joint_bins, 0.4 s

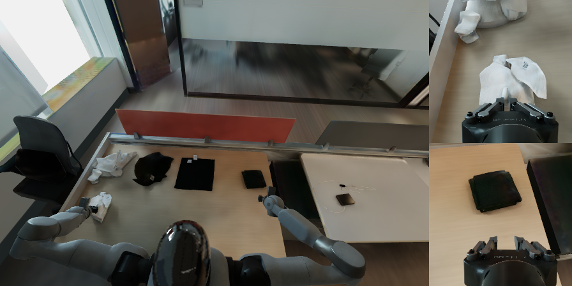R joints -118 -9 58 116 120 -24 40, 468 -407 175, 52 -7 -85, -14 -99 0, 32. L joints 90 17 11 -80 -101 1 5, 377 741 83, 50 25 -83, 6 -96 -26, 9. Camera -79 -62 1328, 66 0 -75, 4 -100 3

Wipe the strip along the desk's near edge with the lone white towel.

128 128 128 128 128 128 128 81 116 143 132 69 110 124 106 0
